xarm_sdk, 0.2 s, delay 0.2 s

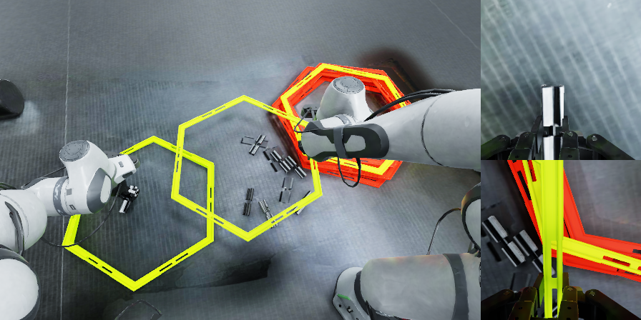R 442 -349 110, -1 -1 -100, -33 -94 1, 24. L 556 311 22, 1 0 -100, -53 -85 -1, 25. Camera 122 43 925, 43 -16 -89, -35 -94 0
right.set_servo_cartesian([441.6, -348.6, 110.2, 179.3, 0.3, -19.6])
right.set_gripper_position(228)
left.set_servo_cartesian([556.5, 310.9, 22.2, -179.7, -0.1, -32.1])
left.set_gripper_position(236)

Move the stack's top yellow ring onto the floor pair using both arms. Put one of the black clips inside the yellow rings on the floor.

right.set_servo_cartesian([438.5, -344.2, 107.3, 180.1, 0.0, -17.6])
right.set_gripper_position(0)
left.set_servo_cartesian([555.4, 311.9, 15.8, -179.9, 0.1, -32.5])
left.set_gripper_position(0)
